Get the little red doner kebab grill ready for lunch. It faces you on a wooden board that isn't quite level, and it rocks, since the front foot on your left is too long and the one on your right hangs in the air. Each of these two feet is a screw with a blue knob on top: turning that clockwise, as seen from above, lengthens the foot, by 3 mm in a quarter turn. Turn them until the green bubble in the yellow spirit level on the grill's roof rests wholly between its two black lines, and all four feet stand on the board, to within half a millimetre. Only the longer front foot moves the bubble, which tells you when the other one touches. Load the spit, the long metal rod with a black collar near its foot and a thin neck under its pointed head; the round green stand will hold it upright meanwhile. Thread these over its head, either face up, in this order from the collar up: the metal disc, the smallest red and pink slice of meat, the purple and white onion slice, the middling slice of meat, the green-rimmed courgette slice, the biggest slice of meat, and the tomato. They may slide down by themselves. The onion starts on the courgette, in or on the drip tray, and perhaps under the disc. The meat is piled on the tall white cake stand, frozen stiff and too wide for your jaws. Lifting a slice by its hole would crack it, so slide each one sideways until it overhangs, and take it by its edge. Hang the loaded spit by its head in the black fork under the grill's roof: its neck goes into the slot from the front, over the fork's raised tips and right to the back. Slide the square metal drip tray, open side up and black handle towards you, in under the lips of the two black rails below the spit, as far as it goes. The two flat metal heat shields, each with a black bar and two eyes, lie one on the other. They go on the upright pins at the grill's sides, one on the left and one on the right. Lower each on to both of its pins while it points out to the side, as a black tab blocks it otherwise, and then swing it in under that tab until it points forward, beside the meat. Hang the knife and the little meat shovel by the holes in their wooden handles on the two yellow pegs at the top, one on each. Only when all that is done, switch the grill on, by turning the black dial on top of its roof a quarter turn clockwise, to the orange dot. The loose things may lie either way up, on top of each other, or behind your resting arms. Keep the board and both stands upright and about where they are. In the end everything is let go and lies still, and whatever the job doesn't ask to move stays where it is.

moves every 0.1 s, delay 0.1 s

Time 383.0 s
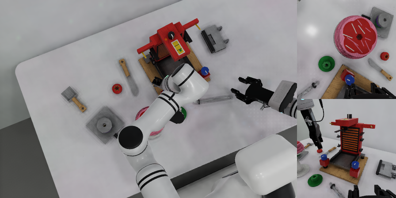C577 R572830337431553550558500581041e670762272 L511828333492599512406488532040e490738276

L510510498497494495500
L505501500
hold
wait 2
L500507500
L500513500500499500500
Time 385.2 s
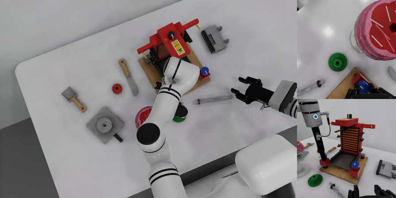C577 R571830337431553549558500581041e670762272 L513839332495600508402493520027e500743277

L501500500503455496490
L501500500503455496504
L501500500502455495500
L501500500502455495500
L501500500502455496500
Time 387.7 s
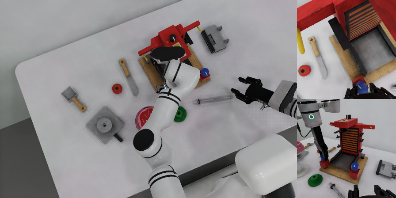C577 R571830337431553549558500581041e670762272 L514839332495599510600504505033e499748275

hold
hold
hold
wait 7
R490501504484493499500 L500488498500501499506
R480501508467487499500 L500476497500501499506
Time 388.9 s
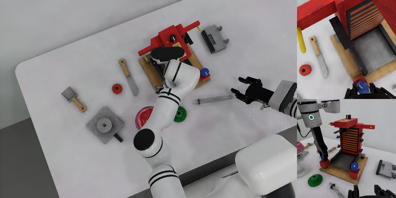C577 R569832335429557542557511581041e667756283 L514838331496599509600504504035e496748273

R478496520465483493500e455408658 L487466494504511497500
R477496524462483489500e418412629 L476463491508520495500
R473494531465490478500e385412602 L464464487510522495500
R469492536468496467500e371432571 L463464486511522496500
R465489536480505457500e370442542 L464464486512522497500
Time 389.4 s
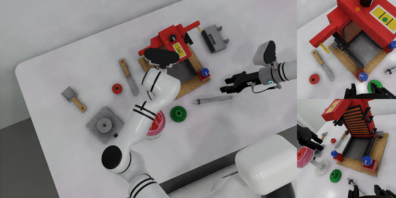C577 R559833339435575493549549572041e645733328 L506820327509597522595498470039e478746263

R467492535491512448500e364458519 L465464486513522497500
R471496535502520440500e352472497 L477479491508511498500
R472497542513525435500e332495467 L488494496
R479494540517521449500e366501464
R484488526516513469500e413501468
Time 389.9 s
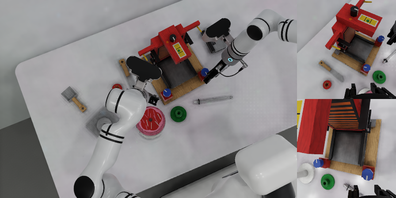C577 R550834347483598490580520556041e609724335 L497811324517594530588500452039e466744250

R491493504507500490500e469500484
R503502499
hold
hold
hold
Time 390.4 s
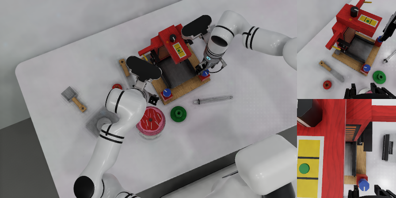C577 R547831351500600500585500552041e589725328 L497811324517594530588500452039e466744250

hold
R500507500500501502500
R500512500500501503500
R503514500500501502500
R502509501
R501508500e508513502
R500508500e507515502
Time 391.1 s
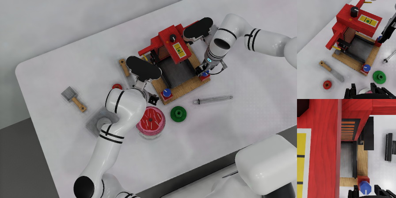C577 R546836351497600501586502552041e591727328 L497811324517594530588500452039e465744250

R502510498
R502509498
R500506499
R500503500500501501479
R500501500500501501479e506505502
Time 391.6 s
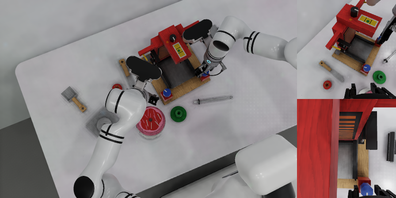C577 R547839351497600500586502551037e592732328 L497811324517594530588500452039e465744250

R501500500500500500486e505505501
R500500500500500500494
R500500500500500500494
R500500500500500500494
R500500500499518500504
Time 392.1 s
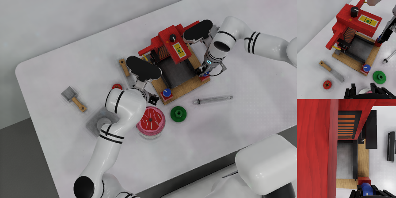C577 R547839351497600501586503551026e593733328 L497811324517594530588500452039e465744250

R500500500499536500500
R500501500499541500500
R499500500499541500500
R499500500499541501500e504507500
R499500500499540501500e505509500
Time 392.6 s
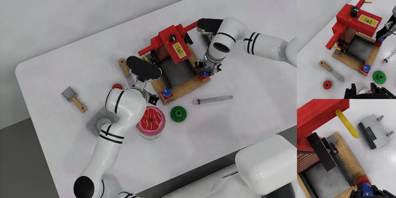C577 R547839351497600501598503479026e592733328 L497811324517594530588500452039e465744250

R500501500498540501500
R499501500498541500500
R499501500499541500500
R499500500499541500500
R499500500499540500500
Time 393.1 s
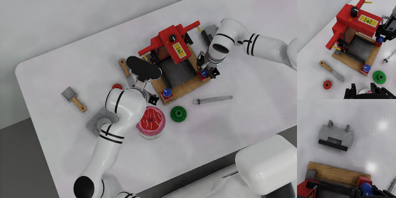C577 R547840351497600500554502416026e593735328 L497811324517594530588500452039e465744250

R499501500499541500500
R499500500500523500500
R499500501500505501500
R499500501500500501514e502505500
R499500500500500500507
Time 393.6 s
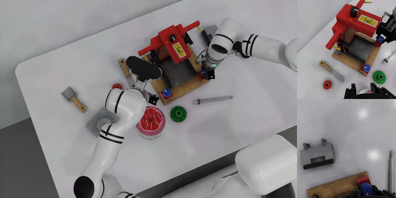C577 R547840351497600500521501402027e592735327 L497811324517594530588500452039e465744250

hold
hold
hold
hold
hold
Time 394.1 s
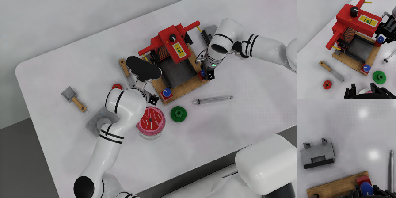C577 R547840351497600501522501402034e592735327 L497811324517594530588500452039e465744250

hold
hold
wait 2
R500488499500500502500
R501475498500500503500
R504475490498501515490
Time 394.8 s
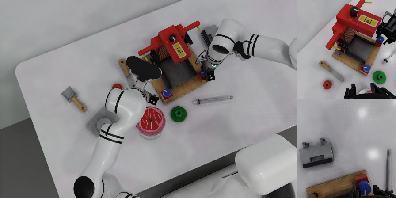C577 R547837349496600500521501402034e597734329 L497811324517594530588500452039e465744250

R505485486497501517490
R515487478495502524494
R510502470494503533500
R518522467493504534500
R517536469492504529500
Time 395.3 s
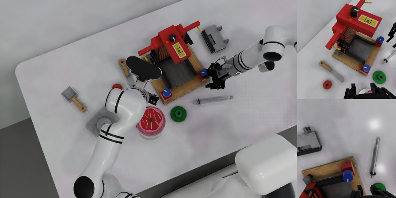C577 R548832338453588493520503402025e630734333 L497811324517594530588500452039e465744250

R512537473492505523500
R507527483493506514500e527554453
R504513489494505505500e510525476
R499501498498502502500
hold
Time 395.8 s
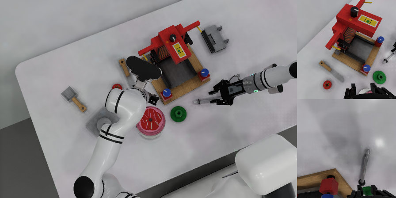C577 R552844329430571489516500401025e650757316 L497811324517594530588500452039e465744250

hold
hold
hold
R496507499
R494513499
R493513498
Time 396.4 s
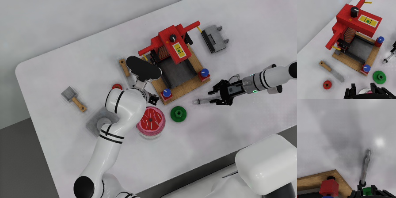C577 R551847329430571490515500401025e649759315 L497811324517594530588500452039e465744250

R493510499
R496508499
R498507499
R499507500
R499508500
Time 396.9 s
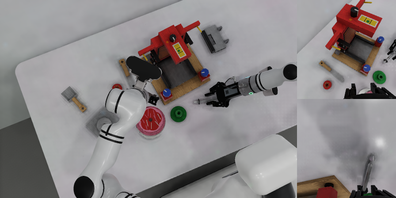C577 R549851329430571489516501401025e646762314 L497811324517594530588500452039e465744250

R499506500
R500504499500500500486
R500503499500500500486
R500502500500500500480
R500501500500500500487
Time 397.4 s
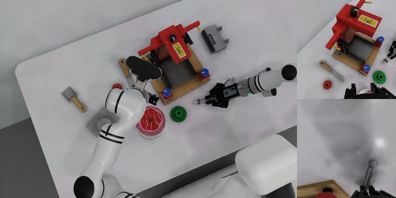C577 R549854329430571489516501401008e645763313 L497811324517594530588500452039e465744250

R500500500500500500492
R500500500500500500492
R500500500500500500493
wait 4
R499488500502498501493
R498475499505496501493
R494473498518486502492
R490477497530476504492
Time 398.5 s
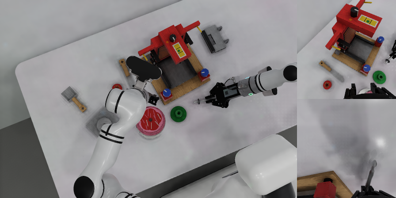C577 R548848328430571490521507402008e647761315 L497811324517594530588500452039e465744250

R487481495533472504492
R487485495533473503492
R486487495534473503492
R485488494534472502492
R485490493534472501492
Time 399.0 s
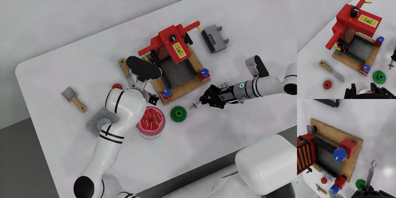C577 R542839325429571499561561449008e647757318 L497811324517594530588500452039e465744250

R484490492533472501492
R485492492533473500492
R486493492533473500492e496514489
R485493492533473499492e494514490
R486495492532475498492
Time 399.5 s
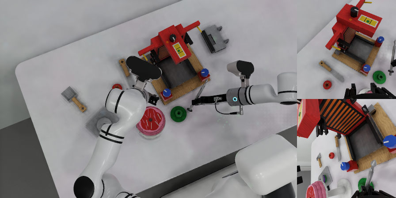C577 R535836322429570505569569519008e645760316 L497811324517594530588500452039e465744250

R485495492533474498492
R485496491532473497492
R484498491533473496493
R484499492534474496493e485508499
R484501491533474496493e484508497
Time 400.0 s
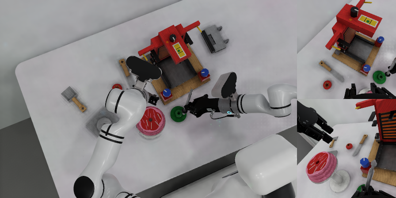C577 R528835319428568514543527586008e639763316 L497811324517594530588500452039e465744250

R484502491532474495493
R491502495519485496493
R496499498505496499493
hold
hold
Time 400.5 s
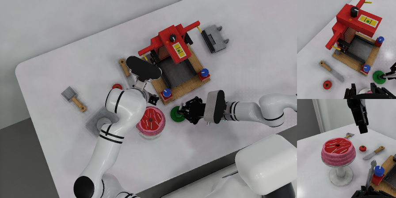C577 R524836317428568517524500597008e634765316 L497811324517594530588500452039e465744250

hold
R499502500
R500505500501500502492
R500507500
R501508499
R500508500
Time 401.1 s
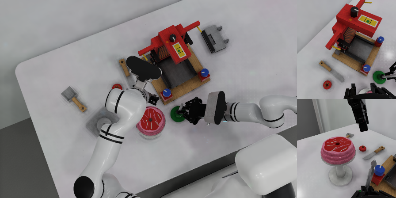C577 R524837317427566518524500597008e634767314 L497811324517594530588500452039e465744250

R500508500
R501507499
R500506499
R500507499
R500506499
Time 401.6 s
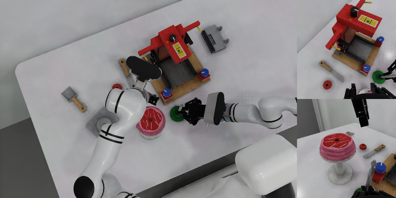C577 R524840317427566518524500597008e634768313 L497811324517594530588500452039e465744250

R501503499
hold
hold
hold
R500501499500500499517 L480503489502501499524
R500501500500500499517 L461506478504503498524
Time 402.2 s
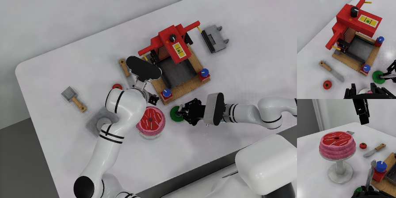C577 R524841317427566518524500597009e634769312 L496810323517593531587500451043e465744248

R499500500500500500515 L448513471503501497516
L451517471503500496500
L455526473503499497500
L459532475503500497500
L463537477503500496500
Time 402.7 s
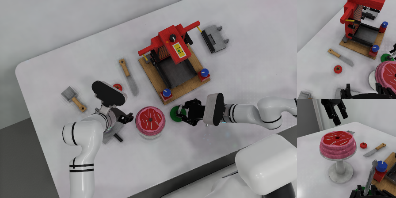C577 R524842317427566518524500597024e634768312 L474819311523590537584501446062e460748229

L466540479503499496500
R514496497 L469542480503499497500
R528492493 L470542481503500497500
R524497496 L484525489501499497500
R510501500 L498507498500498497500
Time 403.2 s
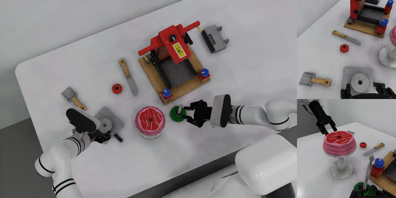C577 R529840315427566518524500597024e639768311 L457838301527587541583501444062e463754224

L503497505
hold
hold
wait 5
L505503507
L510505513
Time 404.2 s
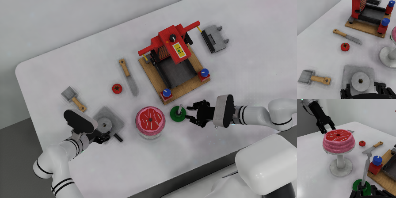C577 R531840315427566518524500597024e641767311 L457839302528586542583499445062e464755226

L511506514
L507505509
L503507505
L501509502
L501510500
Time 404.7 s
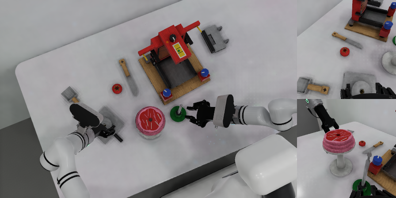C577 R531840315427566518524500597024e641767311 L461842307529586542583499445062e465756229

L500509500
L499509499
L499508500
L500507500
L500504500500500501478
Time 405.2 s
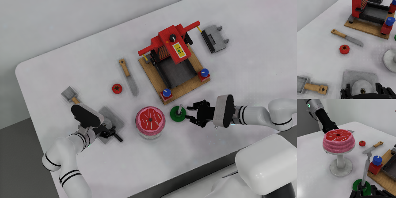C577 R531840315427566518524500597024e641767311 L461845307528586542583499445062e466757231

L500502500500500501478
L499502499500500501485
L499502498500500500490
L499501498499500500490
L499501498499499500490
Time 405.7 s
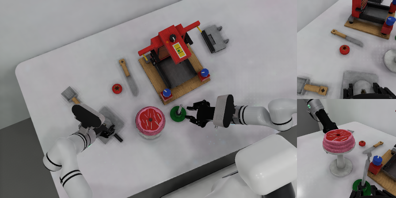C577 R531840315427566518524500597024e641767311 L461845307528586542583500445051e466757231

L499501498
L499501498
L499501498
hold
hold
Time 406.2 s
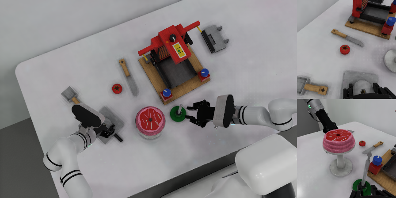C577 R531840315427566518524500597024e642766312 L461846307528586542584500445051e466757230

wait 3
R515485502499498498500 L500487498500501500490
R529470505499496496500 L500472497499502501490
R535463511500496495500 L504456496500507501490
R537463511500496494500 L509450492500513501490
R537463510500496494500e524446518 L521453496500515501490
R536463511501496494500e524443512 L532457504501515501490
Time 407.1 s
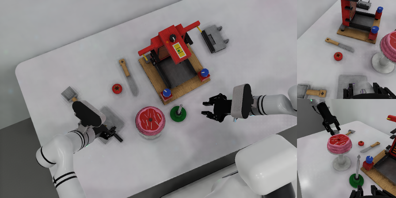C577 R547823317432572511516500599024e650747323 L466827304533588536574499433051e462751227

R521478508500499497500 L543463508501514500490
R507492506 L545468509500514500490
L548473511501514500490
L550475513501512499490
L553481514501511499490
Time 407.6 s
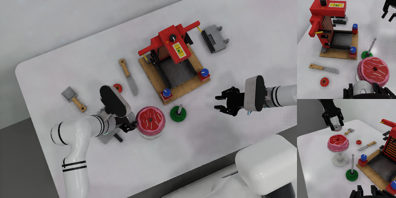C577 R552817318434574510515500599024e655736325 L488813308540587527558499418051e461746233

L554485517502511499490
L554490516502510499490
L554494515501509499490
L545503507501506499490
L536511499
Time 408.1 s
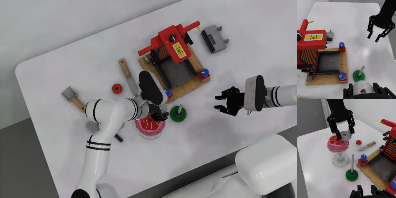C577 R552817318434574510515500599024e655736325 L513810314545587522545500411051e464747244

L519509496
L508501499
L502498502
L502498502
L502498501
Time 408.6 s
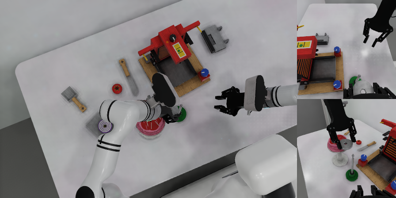C577 R552817318434574510515500599024e655736325 L517812313545587522544500410051e466750244

L501499501
hold
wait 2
L509501505
L518501510
L523502511501500501490
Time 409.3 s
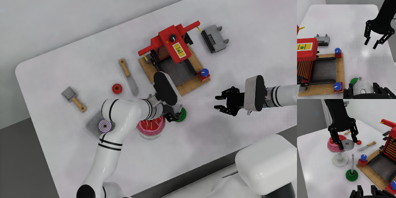C577 R552817318434574510515500599024e655736325 L519812314545586523545500411051e467750246

L521502510
L515502506
L507505502
L501509500
L500510499
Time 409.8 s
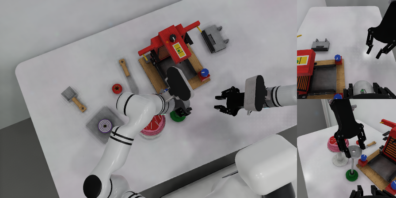C577 R552817318434574510515500599024e655736325 L527813318544586524545501411051e470752250

L499510499
L499510499
L500509499
L500509499
L500509499
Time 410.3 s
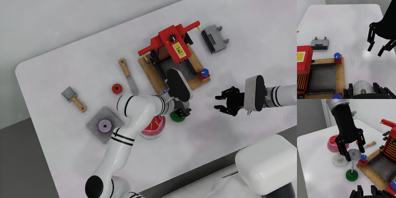C577 R552817318434574510515500599024e655736325 L527818318544586524545501411051e471754250

L499509498
L500506498
L500503499
hold
hold
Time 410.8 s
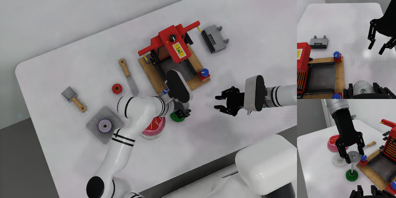C577 R552817318434574510515500599024e655736325 L527820318544586524545501411051e472755249

hold
hold
L499501499499501500514
L500501499500501500513
L501500499500500500510
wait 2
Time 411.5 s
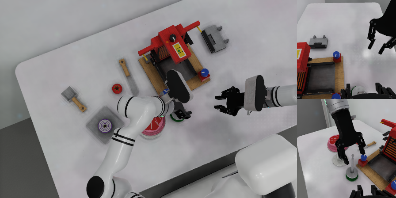C577 R552817318434574510515500599024e655736325 L527820318544587523545501411062e471754249

hold
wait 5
L497482499
L495465498
L474468495501498500500
L454481489500497501500
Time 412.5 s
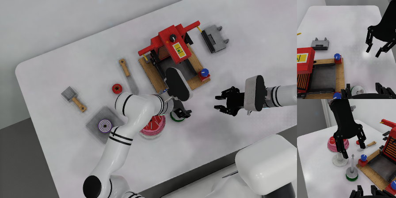C577 R552817318434574510515500599024e652736326 L523810317545586524545501411062e468750248

R482498494500499498500 L441491485499494501500
R463496489500498495500 L442493486499493500500
R450491483499496495500 L441502485498492501500
R450491483500496495500 L442508486499490501500
R451492483500496495500e437507508 L446519486499488500500
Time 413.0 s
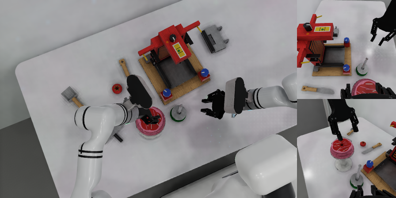C577 R536815314440579508513500599024e633737332 L495810310540587527554501416062e461747236

R451493483500496495500e439506501 L449526487499487499500
R452494482498497495500 L453534488499486499500
R453493482499496494500 L455538489500485500500
R453493483499497494500 L459541489500485500500
R452493482499497495500e445496481 L461541489500485499500
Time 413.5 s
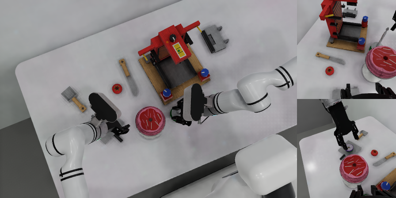C577 R513812308448585504508500600024e605735332 L471827305533587536572501431062e462751227

R472496488500498497500e469502486 L461541490500485498500
R492500492 L461542490501485498500
R501502499 L478524495501491498500
L496507499500497499500
L502497504
